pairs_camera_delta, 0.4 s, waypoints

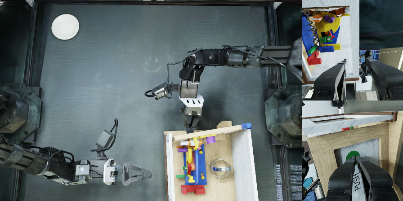R 112 93 746, -8 95 30, 4 -29 95, 0. L -4 195 675, 100 -4 -4, -4 -21 -98, 31. Camera 857, 0 -20 -98

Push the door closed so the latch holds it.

R: position x=-3 y=-9 z=+1 rotation rx=-0.3 ry=+0.0 rz=+2.2 | L: position x=+0 y=-1 z=+0 rotation rx=-0.1 ry=-0.6 rz=-0.2 grip=+1
